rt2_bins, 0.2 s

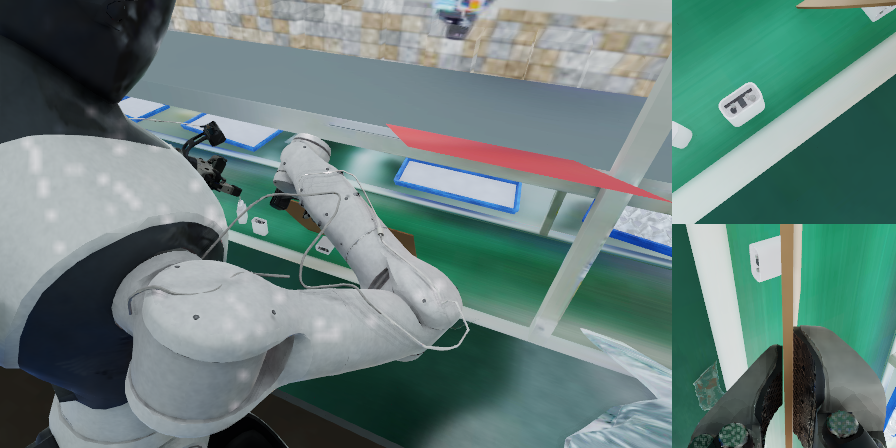R 447 44 250, 51 19 -84, 78 30 55, 3. L 359 346 245, 80 -22 -56, -26 -97 1, 120. Camera -59 -474 821, 54 55 -64, 72 -70 0

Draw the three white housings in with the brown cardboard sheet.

0 124 125 132 131 118 128 255 128 128 128 128 128 128 0
